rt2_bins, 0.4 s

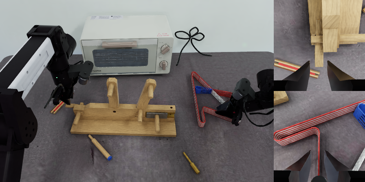R 456 -279 35, 37 61 -70, 85 -52 -1, 20. L 479 245 89, 5 1 -100, -99 12 -4, 27. Camera -38 32 606, 73 -3 -69, -3 -100 0

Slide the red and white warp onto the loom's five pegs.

0 131 132 122 128 128 128 197 128 128 128 128 128 128 175
